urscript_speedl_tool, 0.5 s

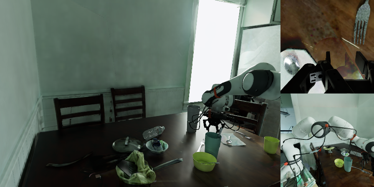R 507 516 1095, -2 100 -2, -86 -1 51, 48. Camera 573, 1 22 98, 100 -2 0

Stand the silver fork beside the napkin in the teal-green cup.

speedl(in_tool([0.059, 0.055, 0.043, 0.00, 0.00, 0.00]), a=5)
rq_move(114)
